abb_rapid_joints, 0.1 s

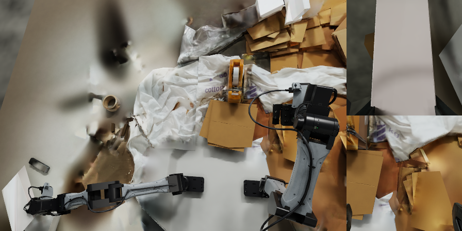R joints -13 76 99 -85 -6 -12, 267 -233 332, 47 1 -88, 0 -100 0, 98. L joints 104 149 124 13 3 104, -165 902 175, -18 96 -21, -20 -24 -95, 42. Camera 7 -14 1122, 29 24 -93, 7 -97 -23
T_ROB_R: MoveAbsJ [-13.1,76.0,98.7,-85.5,-6.3,-11.7], vmax, fine, tool0;
T_ROB_R: g_MoveTo 98.2;
T_ROB_L: MoveAbsJ [103.8,149.4,123.9,13.5,2.9,104.5], vmax, fine, tool0;
T_ROB_L: g_MoveTo 42.2;

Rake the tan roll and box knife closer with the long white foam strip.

T_ROB_L: MoveAbsJ [104.5,153.0,125.1,14.6,2.5,105.2], vmax, fine, tool0;
T_ROB_L: g_MoveTo 0.0;
